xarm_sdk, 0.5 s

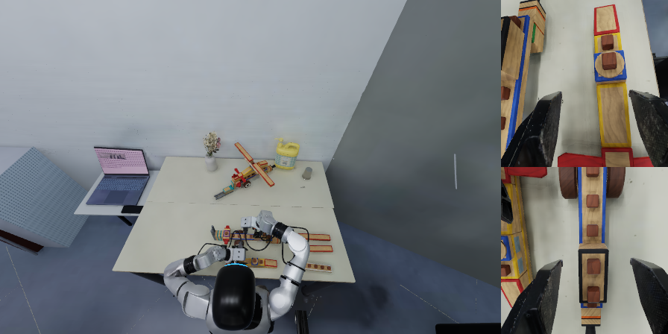R 310 -51 135, 1 25 -97, 100 -1 0, 51. L 202 -9 93, 12 -74 -66, -98 2 -20, 53. Camera -57 -44 1066, 65 2 -76, 3 -100 -1
right.set_servo_cartesian([310.2, -51.3, 134.8, 179.7, -14.4, 89.3])
right.set_gripper_position(524)
left.set_servo_cartesian([201.9, -8.5, 92.9, -163.2, -46.4, -103.3])
left.set_gripper_position(542)

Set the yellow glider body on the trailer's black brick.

right.set_servo_cartesian([310.5, -51.4, 134.9, 179.6, -14.4, 89.2])
right.set_gripper_position(534)
left.set_servo_cartesian([194.8, -16.7, 72.9, -174.9, -45.6, -94.6])
left.set_gripper_position(533)
